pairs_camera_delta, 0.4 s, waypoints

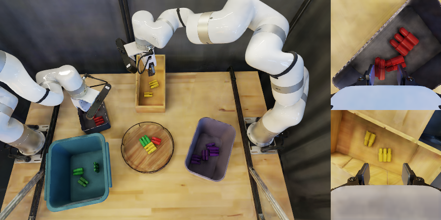R -78 -197 1021, 1 43 90, -39 -83 40, 58. L -366 -8 1061, 2 43 90, -40 83 -39, 44. Camera 991, -1 -43 -90

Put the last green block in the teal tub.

R: position x=+0 y=+0 z=+0 grip=+1 | L: position x=+0 y=-2 z=-6 rotation rx=+0.4 ry=-0.2 rz=+0.0 grip=+1
